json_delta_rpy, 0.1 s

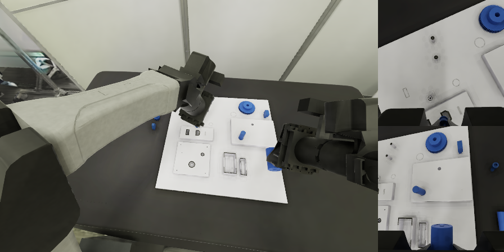R 286 -189 96, 54 18 -82, -4 -97 -24, 29. L 411 28 65, 42 -22 -88, -45 -89 1, 10. Camera 123 10 512, 53 8 -84, 8 -100 -4

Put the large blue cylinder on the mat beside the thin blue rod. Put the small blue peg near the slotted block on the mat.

{"right": {"position": {"x": -5.2, "y": -10.9, "z": -0.3}, "rotation": {"roll": -1.3, "pitch": 0.2, "yaw": 0.1}, "grip": 0.25}, "left": {"position": {"x": -9.4, "y": 13.0, "z": -0.9}, "rotation": {"roll": 0.1, "pitch": 0.2, "yaw": 1.1}, "grip": 0.00}}
